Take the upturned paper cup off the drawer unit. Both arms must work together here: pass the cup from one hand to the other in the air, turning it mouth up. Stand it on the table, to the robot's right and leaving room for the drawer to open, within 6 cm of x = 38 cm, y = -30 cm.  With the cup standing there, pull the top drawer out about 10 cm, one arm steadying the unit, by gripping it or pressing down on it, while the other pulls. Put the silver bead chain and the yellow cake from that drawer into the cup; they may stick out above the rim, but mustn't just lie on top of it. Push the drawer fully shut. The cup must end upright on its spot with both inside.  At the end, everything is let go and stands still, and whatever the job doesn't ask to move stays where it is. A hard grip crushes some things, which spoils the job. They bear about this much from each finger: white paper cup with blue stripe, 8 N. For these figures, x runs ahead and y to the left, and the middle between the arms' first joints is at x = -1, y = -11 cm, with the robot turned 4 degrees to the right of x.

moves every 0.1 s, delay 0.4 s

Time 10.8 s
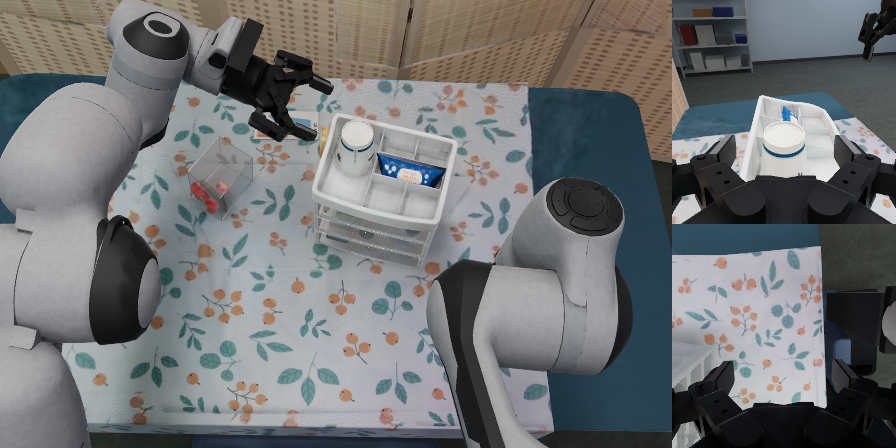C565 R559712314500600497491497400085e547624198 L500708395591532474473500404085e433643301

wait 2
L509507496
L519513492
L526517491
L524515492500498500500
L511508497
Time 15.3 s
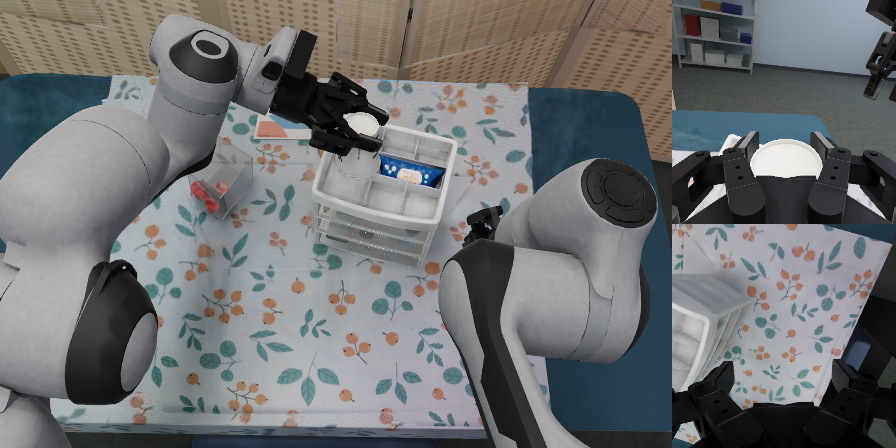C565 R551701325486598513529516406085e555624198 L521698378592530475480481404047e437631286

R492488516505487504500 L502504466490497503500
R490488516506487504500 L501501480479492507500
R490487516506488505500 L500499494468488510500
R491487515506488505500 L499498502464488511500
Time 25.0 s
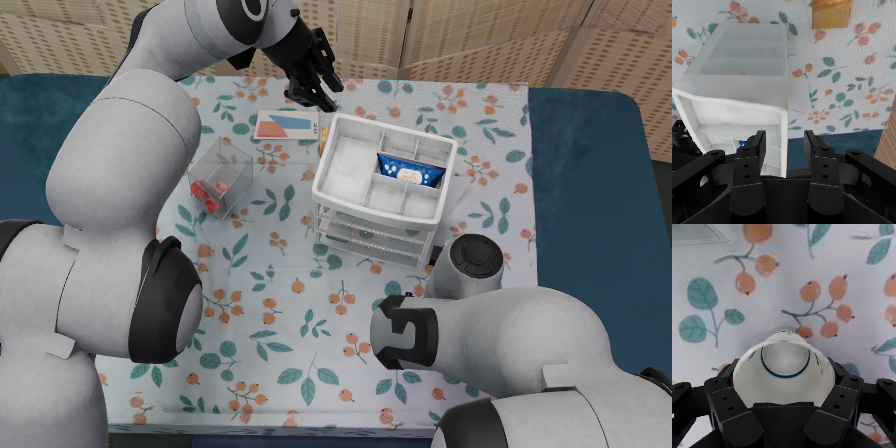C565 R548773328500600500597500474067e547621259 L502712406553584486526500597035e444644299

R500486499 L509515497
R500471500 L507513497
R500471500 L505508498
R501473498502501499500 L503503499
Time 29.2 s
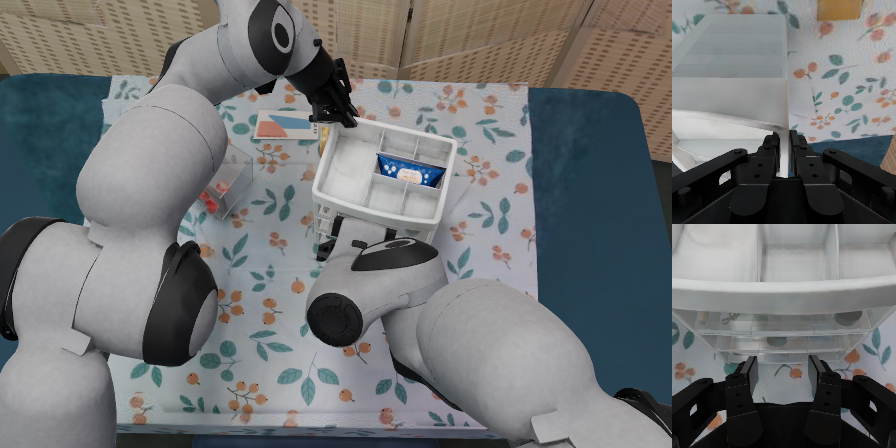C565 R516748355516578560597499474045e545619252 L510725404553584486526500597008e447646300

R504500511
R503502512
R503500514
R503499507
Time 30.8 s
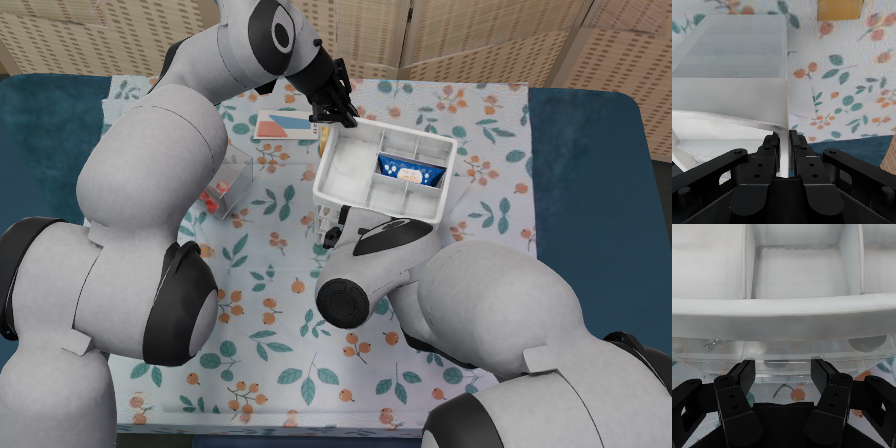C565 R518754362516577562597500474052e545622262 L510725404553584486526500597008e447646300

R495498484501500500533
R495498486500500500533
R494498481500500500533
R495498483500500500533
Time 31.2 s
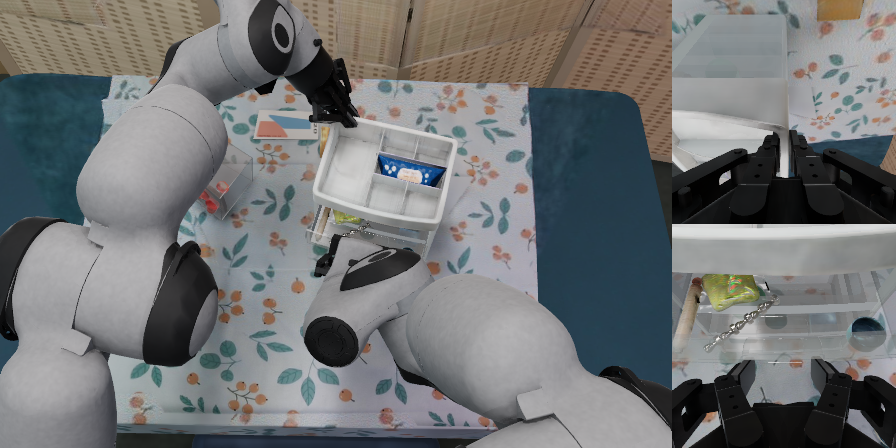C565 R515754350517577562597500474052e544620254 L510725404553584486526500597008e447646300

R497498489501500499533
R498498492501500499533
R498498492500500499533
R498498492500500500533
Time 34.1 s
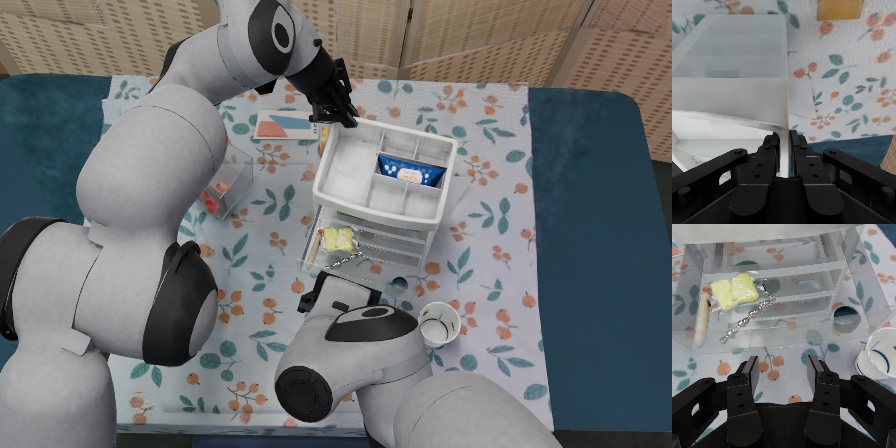C565 R510743332520579558593503464043e544617230 L510725404553584486526500596008e447646300

R507503533492517507490
R506506532492516507500
R506500531493516507500
R503499518496509504500
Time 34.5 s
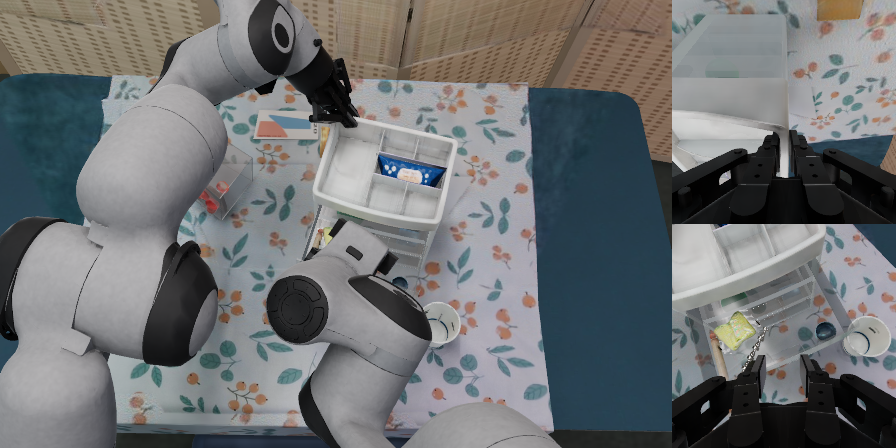C565 R512728337523588541579508439027e550617223 L510725404553584486526500596008e447646300

R501510510495509504500
R500516505495512505500
R501513509495510504500
R501511507497507503500
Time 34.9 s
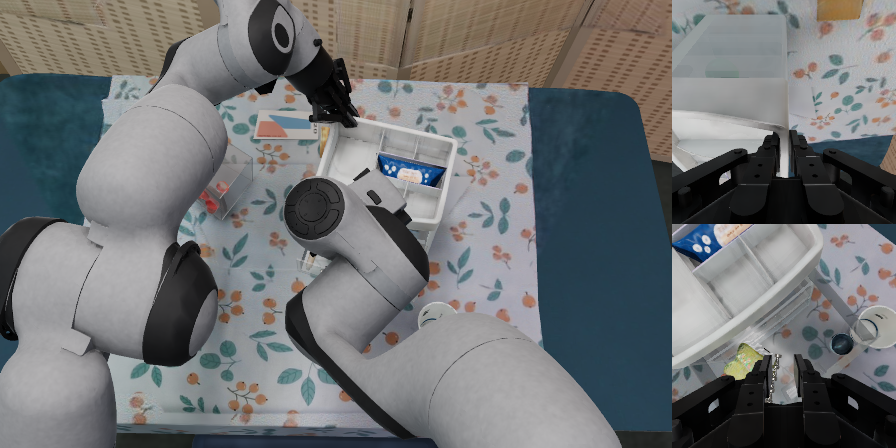C565 R514729350521594527562508422021e546617238 L510725404553584486526500597008e447646300

R499509499498506503500
R499510499498505502500
R500509501498504502500
R500508502498504502500
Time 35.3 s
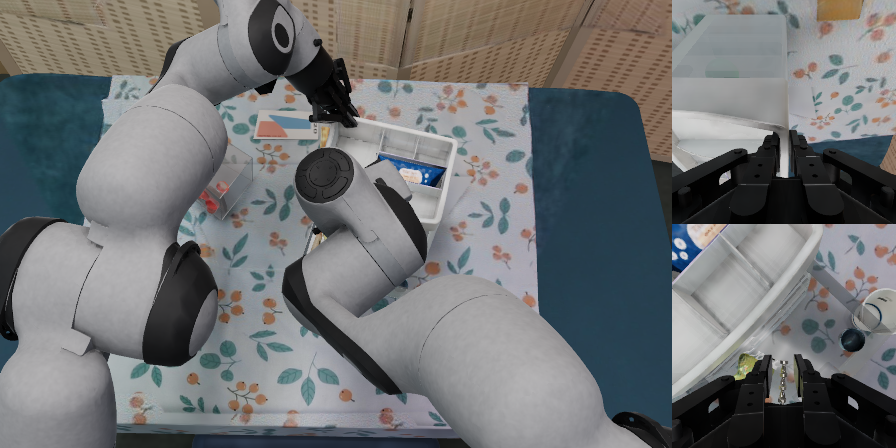C565 R515734353519597517550506413021e544618246 L510725404553584486526500597008e447646300

R500507501499504502500
R499507501499504501500
R499507501499503501500
R500504501
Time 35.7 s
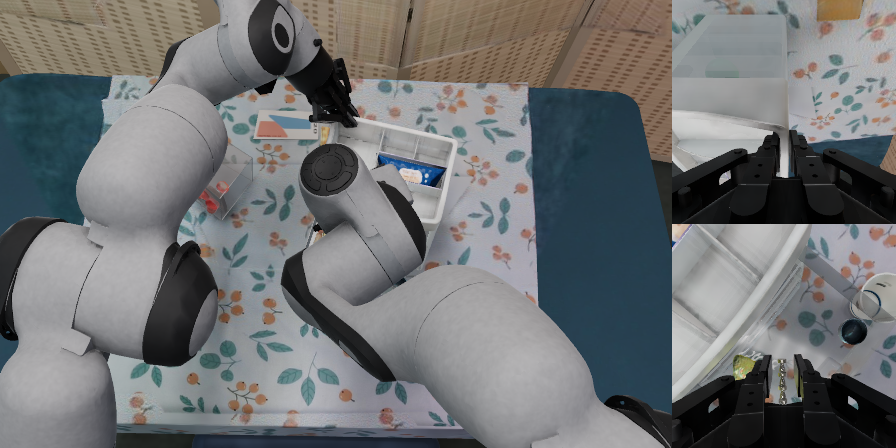C565 R515738352517598513543505410021e544618249 L510725404553584486526500597008e447646300

hold
hold
hold
R500507501
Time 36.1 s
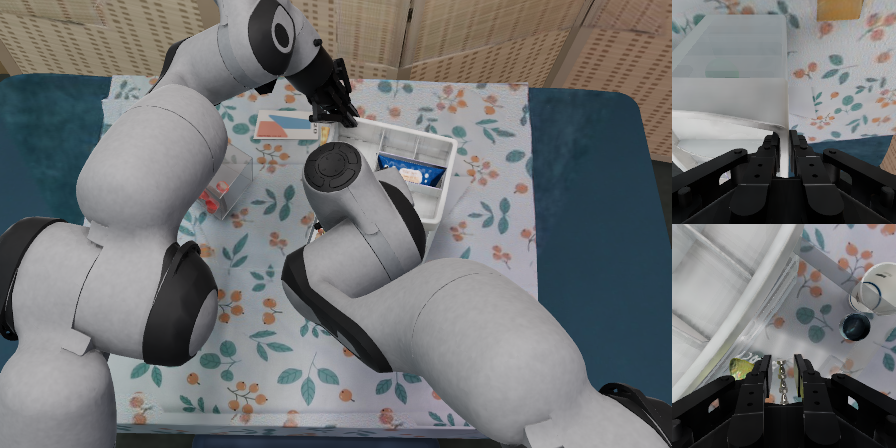C565 R515741352516598511539504408021e543619251 L510725404553584486526500597008e447646300

R500515502
R499519502
R499516501
R500506500
hold
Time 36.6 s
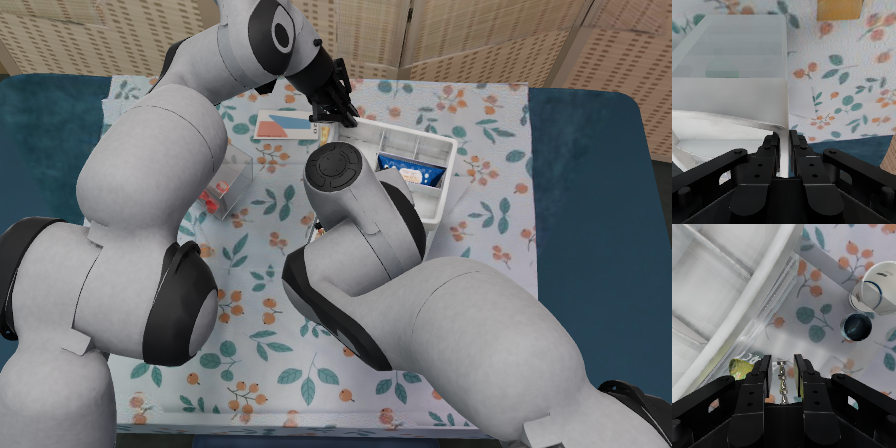C565 R515742352516598510539504408021e543619252 L510725404553584486526500597008e447646300

R500500500500501500479
R500499500500501500479
R500500500500500500482
R500500500500500500490
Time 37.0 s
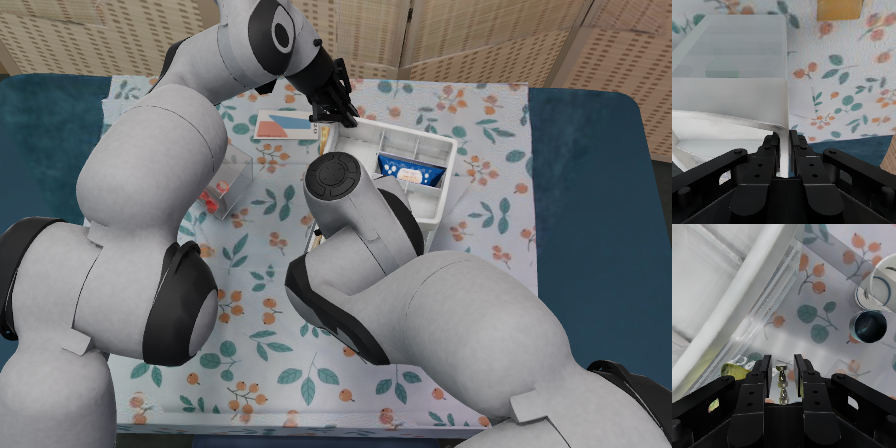C565 R514747352516598510539504408021e542620256 L510725404553584486526500597008e447646300

R500487501500500500490
R501474501500500500490
R501458501
R500453500
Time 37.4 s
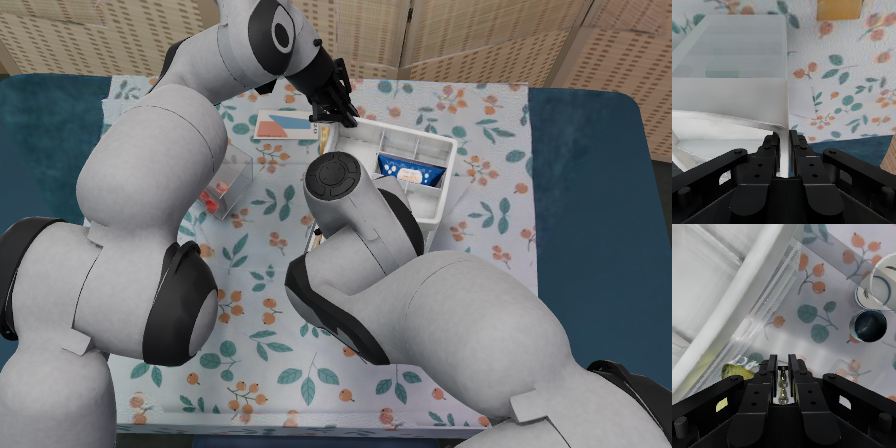C565 R514747352516598510538504408010e542620255 L510725404553584486526500597008e447646300

R499473500
R499493499
R499507499
R499503500
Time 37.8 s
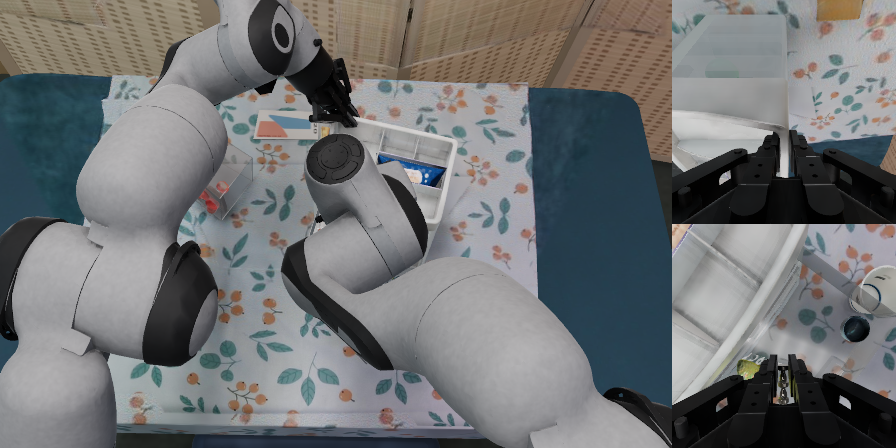C565 R515735353516598511538505408010e544619250 L510725404553584486526500597008e447646300

hold
hold
hold
hold
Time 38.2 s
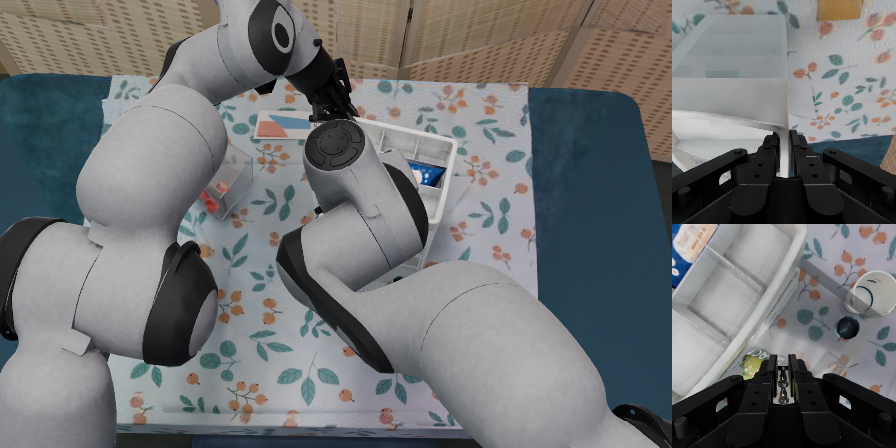C565 R515731353515598510538504408010e544618247 L510725404553584486526500596008e447646300

R514484489505499493490
R528468479510499487490
R534468473512499484490
R530482475510498485490
R518498489506499490490
R519501489508499490490
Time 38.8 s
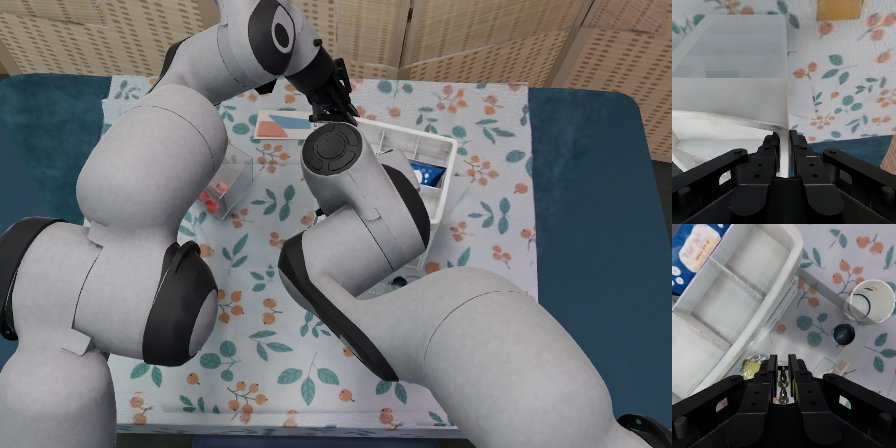C565 R518727352521597515539506408010e545617243 L510725404553584486526500596008e447646300

R524501485511498487490
R530505478513498484490
R526507478512497484490
R524508484512498484490
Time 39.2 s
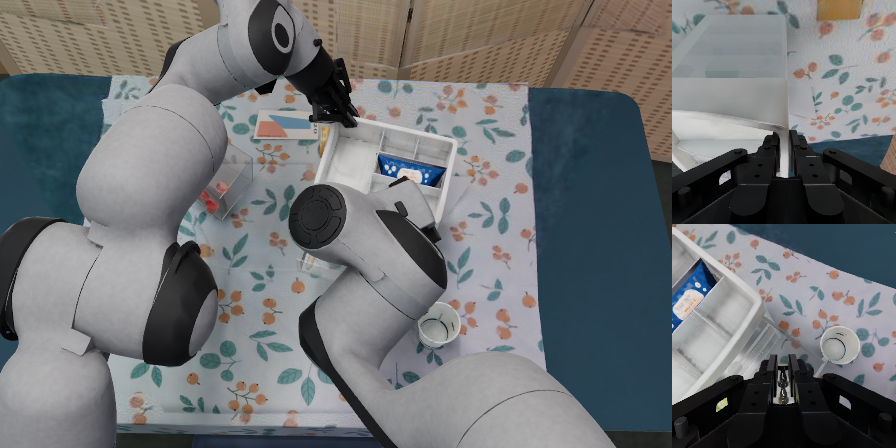C565 R529720343538588528542510410010e549617225 L510725404553584486526500596008e447646300

R522513485512498484490
R520519487512498484490
R518522489512498484490
R514527491512498484490
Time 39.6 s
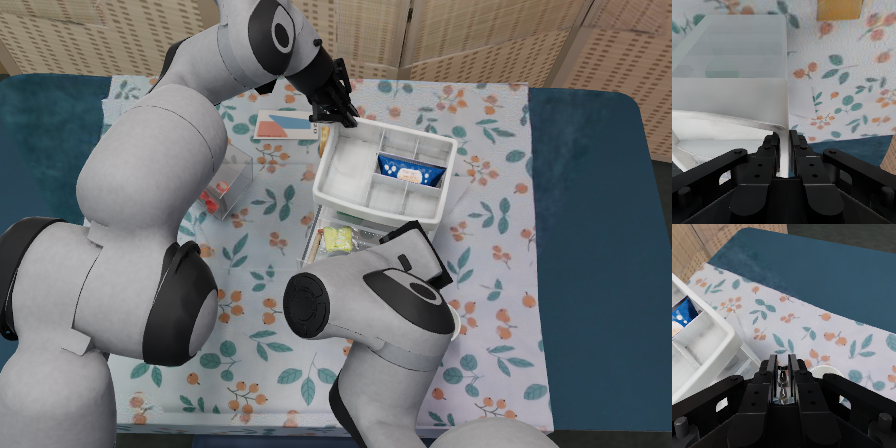C565 R540722336555572543548515414010e548618215 L510725404553584486526500596008e447646300

R513529492512498484490
R511531493512497485490
R511531493511498486490
R506533497506499492490
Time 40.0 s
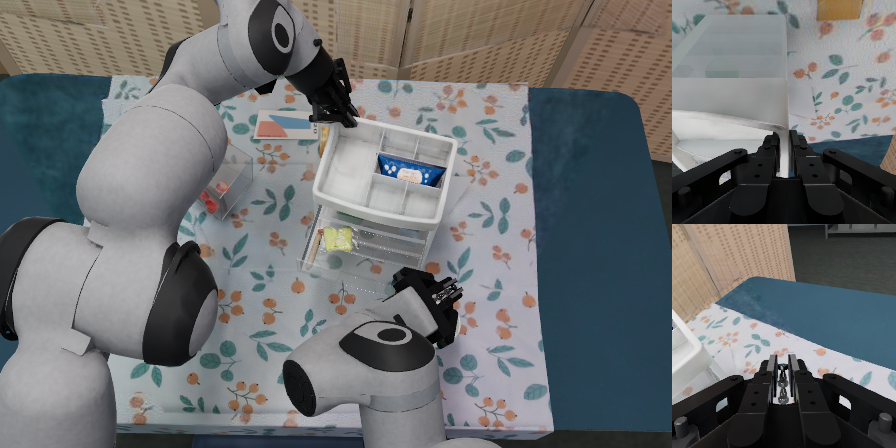C565 R549730330568548555554518418010e543618218 L510725404553584486526500596008e447646300

R501535501
R499533504
R501532501
R500528500
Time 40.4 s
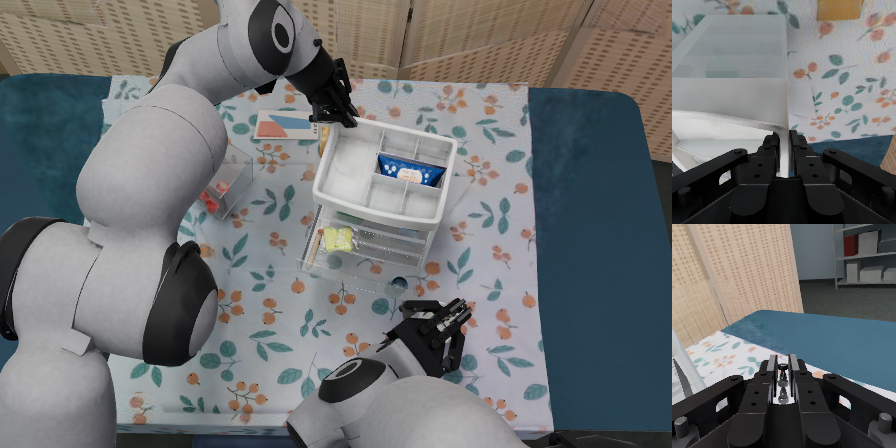C565 R554742326573524563561518423010e538619244 L510725404553584486526500596008e447646300

R499520502
R499508502
R500503501
R500500500500500500514
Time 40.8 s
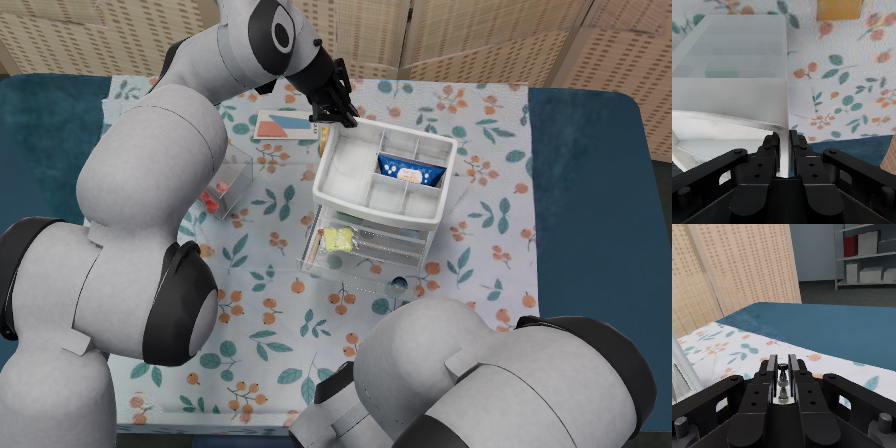C565 R554756326574524563561518423010e538625267 L510725404553584486526500596008e447646300

R500500500500500500512
R500500500500500500512
hold
R499479500498497500500
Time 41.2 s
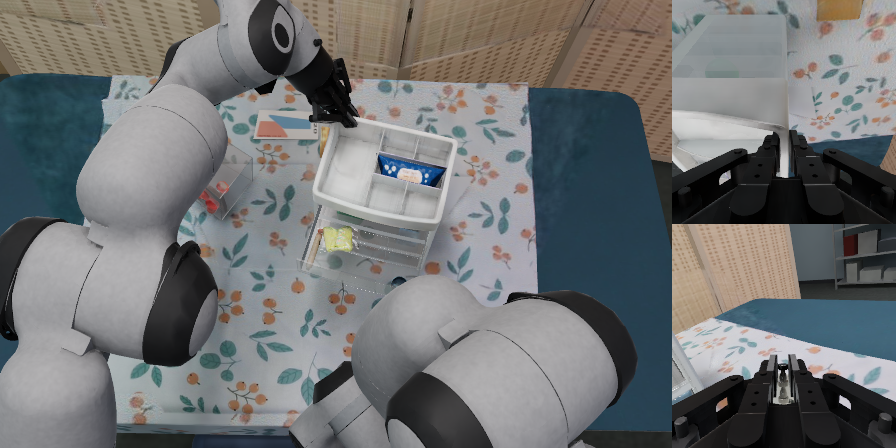C565 R554759326574523563561519423010e538629274 L510725404553584486526500596008e447646300

R499458500496495500500
R500441498490499501500
R501441496485506501500
R492457505484501502540
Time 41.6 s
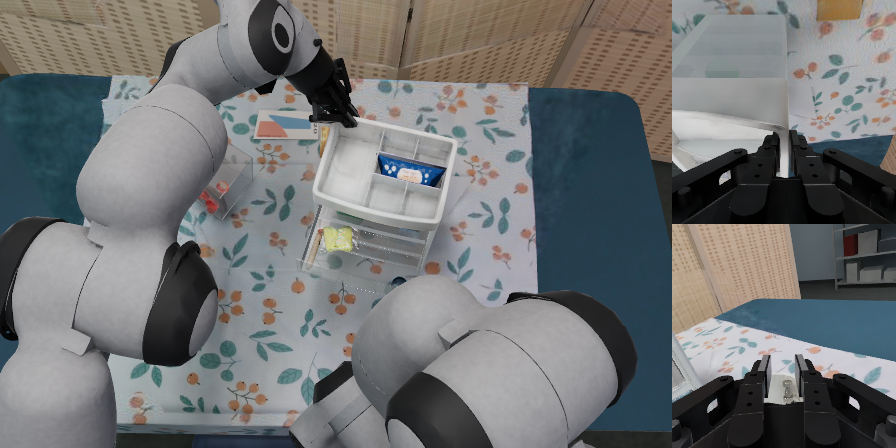C565 R554758326573524564561518423022e538628269 L510725404553584486526500596008e447646300

R486470509486493503540
R481492511486488505540
R476497516487486505532
R472502519488485505523
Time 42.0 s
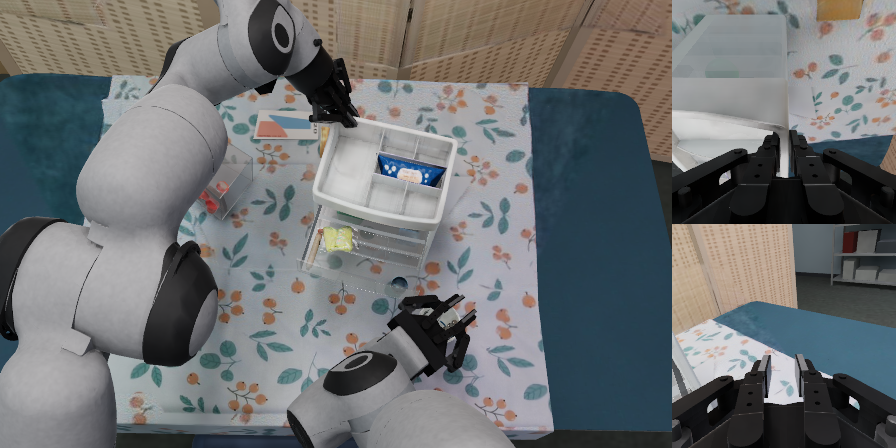C565 R553736327573533560561507421024e539617232 L510725404553584486526500596008e447646300

R474502519489485504515
R474502518488484505507
R474501518489484505500
R475501518489484504500
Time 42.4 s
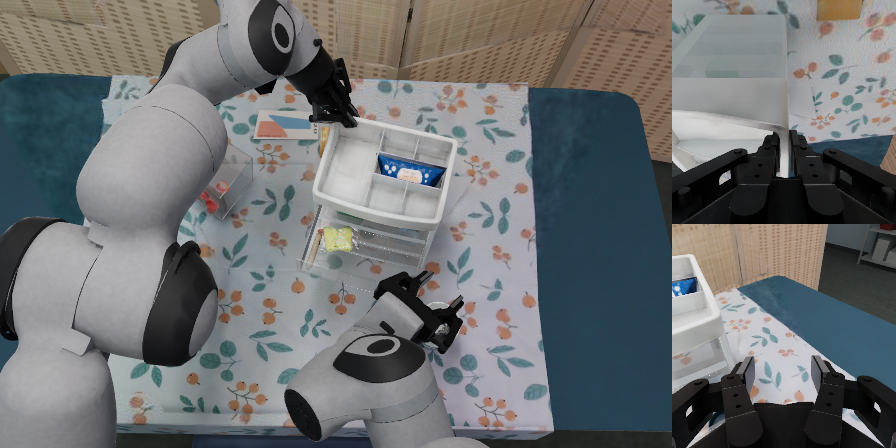C565 R544731332560549564574497433054e541618217 L510725404553584486526500596008e447646300

R475503518489484504500
R475503518489484504500
R476501518489484504500
R475501517489484504500
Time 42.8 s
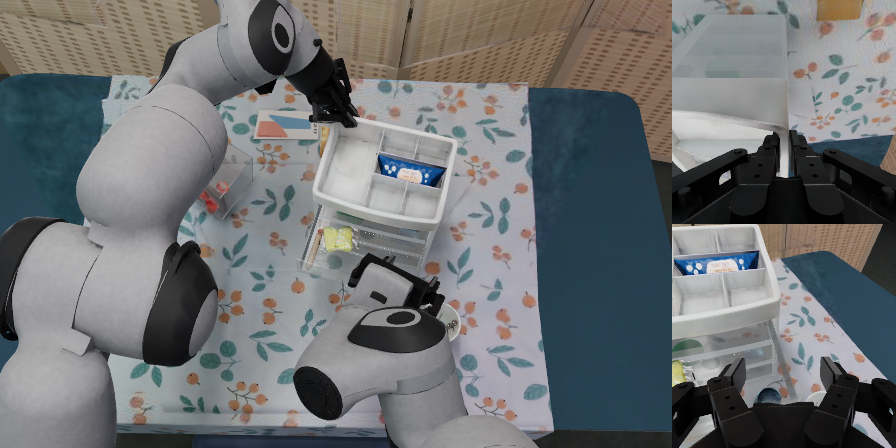C565 R532731339541562567588493453065e544618219 L510725404553584486526500596008e447646300

R475502517489483504500
R476504517490483503500
R477504516490484503500
R486503509493491502500
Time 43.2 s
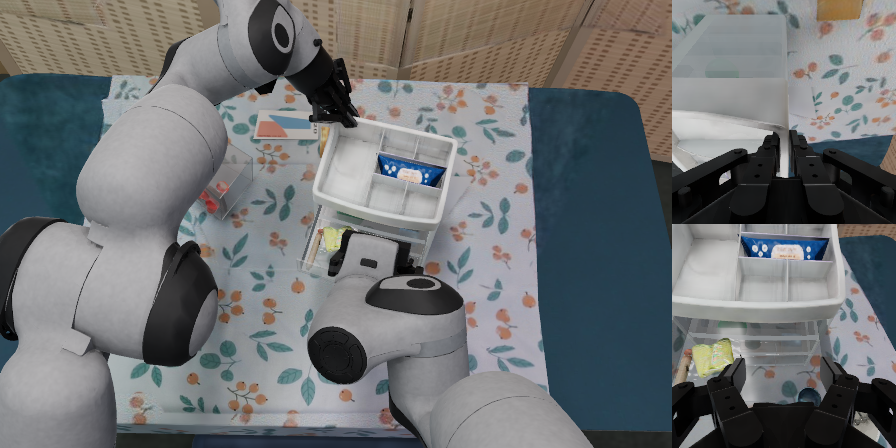C565 R521732346521574564597492477065e545617227 L510725404553584486526500596008e447646300

R490506507493491502500
R490508506493488501500
R490509508493489502500
R495510506495493501500
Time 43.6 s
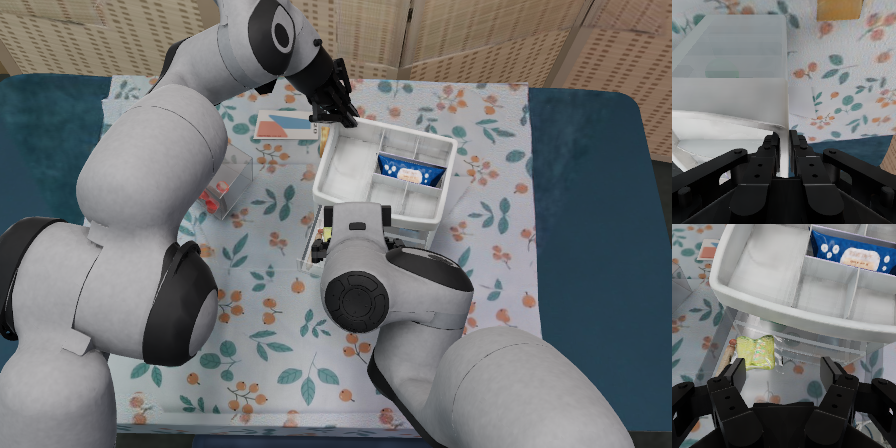C565 R511732352504583556600495501065e547617237 L510725404553584486526500596008e447646300

R497509502496494501500
R499510502496495501500
R499509502497495501500
R499508502498495501500
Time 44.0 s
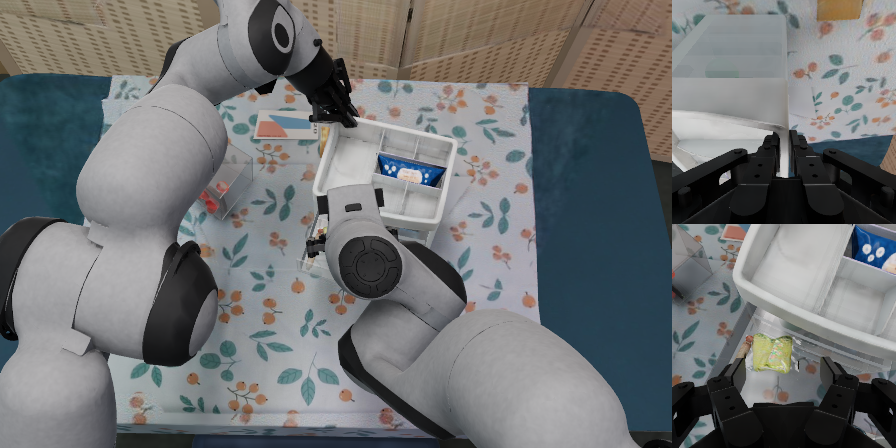C565 R508735354495587548599497515065e547617242 L510725404553584486526500596008e447646300

R499509502497496501500
R499509502497496501500
R499505502498497501500
R500502502
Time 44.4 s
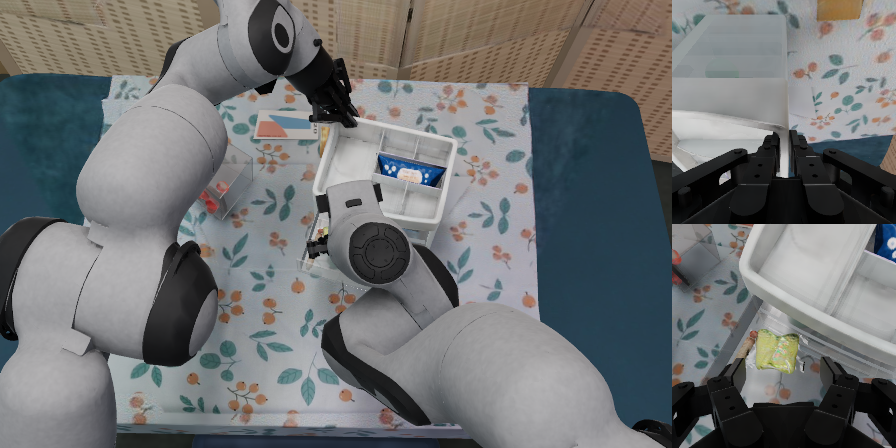C565 R507738355491589544597499522065e547618245 L510725404553584486526500596008e447646300

hold
hold
hold
hold
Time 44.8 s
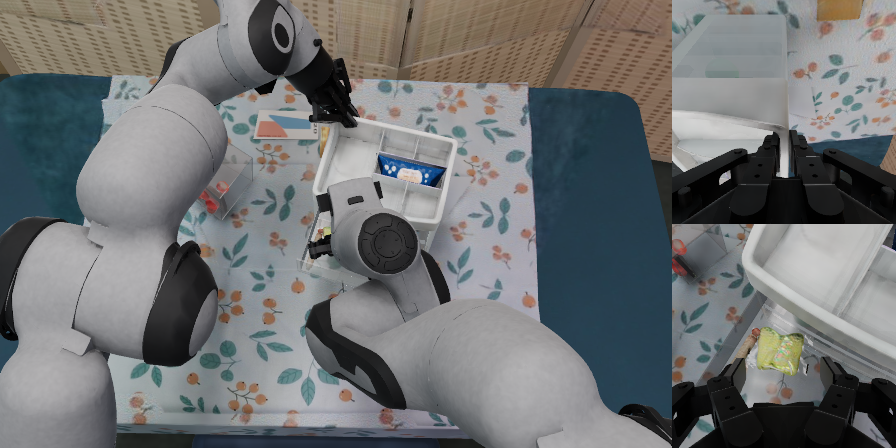C565 R507741355488591540596501527065e546618248 L510725404553584486526500596008e447646300

R500509503
R499516506
R498518508
R498514507
R499505503
hold
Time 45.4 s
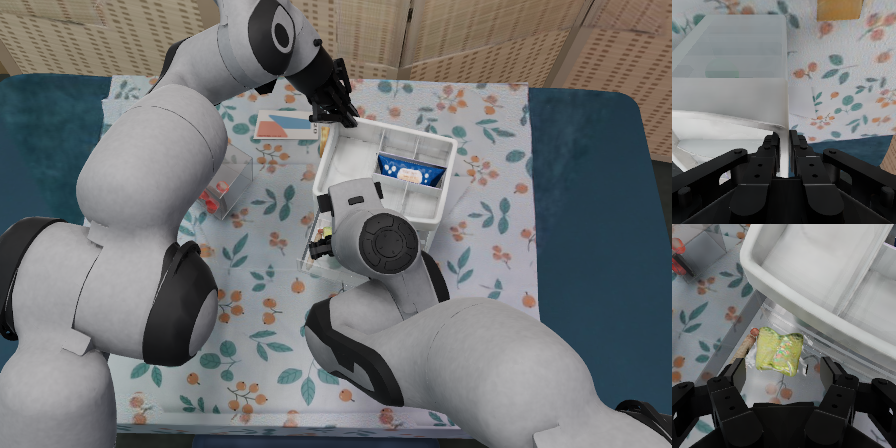C565 R507743356488591540596501527065e545618249 L510725404553584486526500596008e447646300

R499499500500500500460
R499499500500500500460
R500499500500500500460
R501500500500500500460
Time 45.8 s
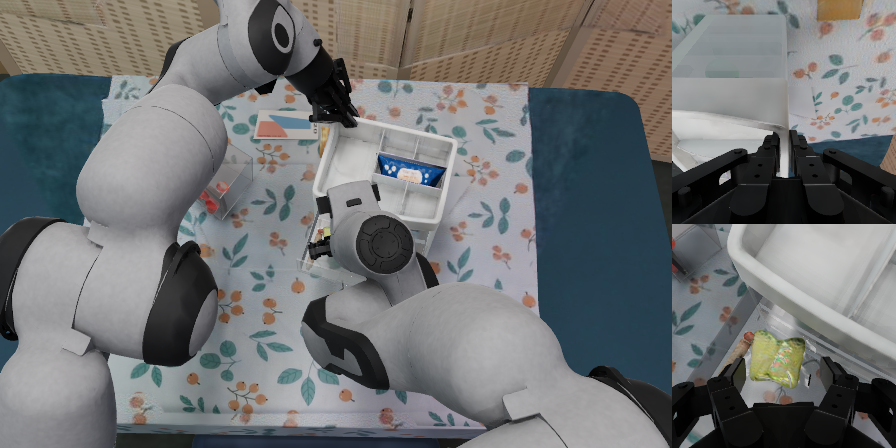C565 R506748358488591540596501527065e542620255 L510725404553584486526500596008e447646300

R499488493500500500460
R496477485500500499460
R495461480496504501460
R497455480493509503460
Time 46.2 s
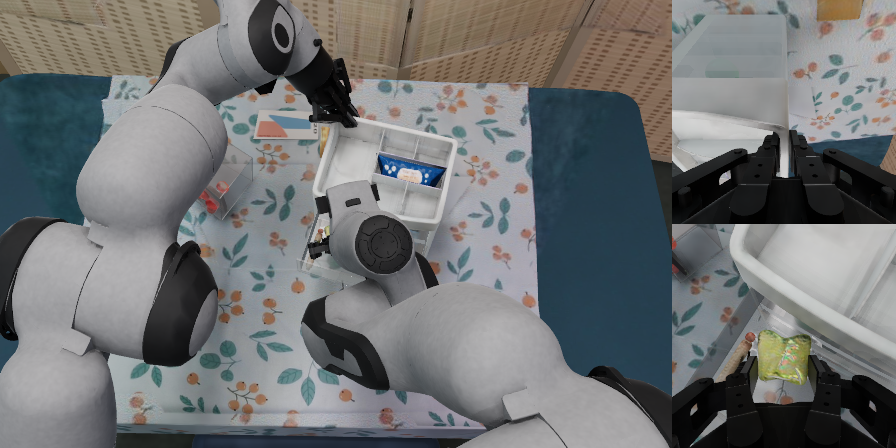C565 R506747358488591541596501527043e542620254 L510725404553584486526500596008e447646300

R497453485494511508490
R497455487497511512490
R505468487497511514490
R511477486497511514490
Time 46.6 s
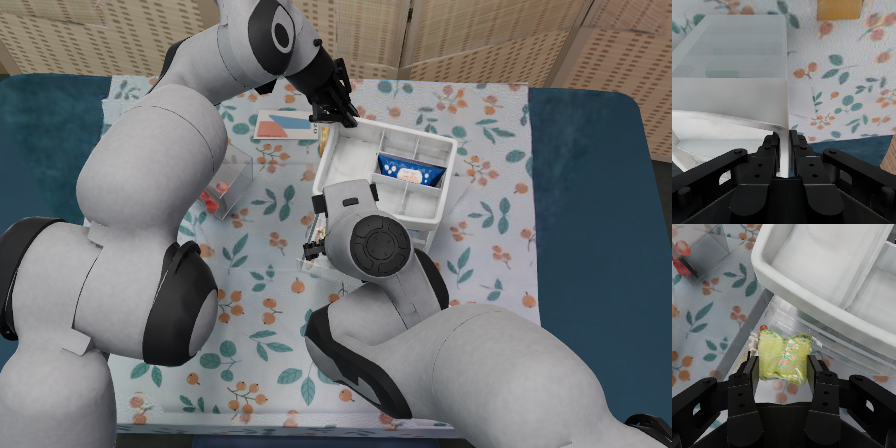C565 R505737353489591539597503522041e548617244 L510725404553584486526500596008e447646300

R518487487496511514490
R520493485496510515490
R524498485495509515490
R525499485495509515490
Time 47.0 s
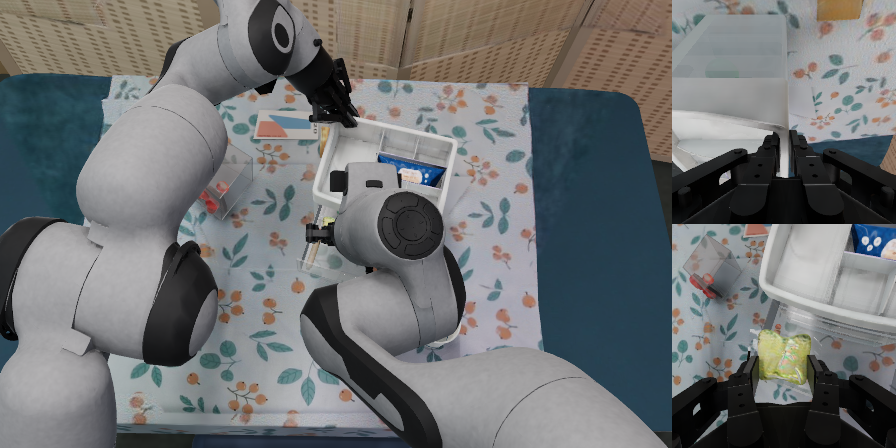C565 R505720348479591536598520504041e558617228 L510725404553584486526500596008e447646300

R526499485493509515490
R526499485492509514490
R525499486491508513490e511508481
R525500486491508512490
